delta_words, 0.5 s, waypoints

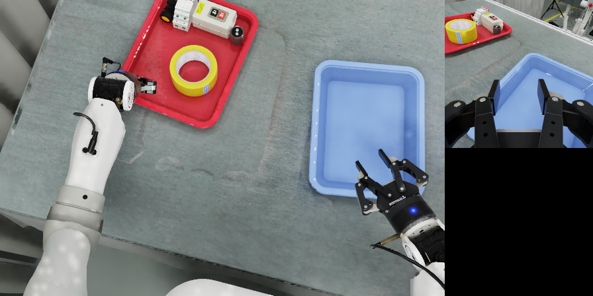R 292 1056 259, -37 37 85, 89 -11 44, 48. L -198 1167 476, 6 86 51, -99 1 11, 3. Camera 1237, 0 97 26, 100 0 0

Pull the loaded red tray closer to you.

R left 7 down 1 away 3 tipnear 1 ccw 3 tipright 1 close 1 L left 7 down 5 away 11 tipnear 4 ccw 1 close 1
